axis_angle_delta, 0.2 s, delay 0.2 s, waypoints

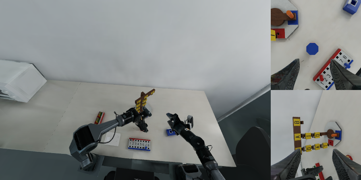R 270 -192 248, 78 43 -46, -35 -30 -89, 61. L 251 -17 159, 18 -26 -95, -77 -64 3, 61. Camera -56 18 917, 63 4 -78, 10 -100 2

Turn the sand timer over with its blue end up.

right position: 0.0 0.0 0.1; rotation: 0.50 0.36 -0.79 0.4; gripper: 6.2
left position: 0.3 0.3 0.5; rotation: 0.16 -0.89 0.42 1.6; gripper: 6.2
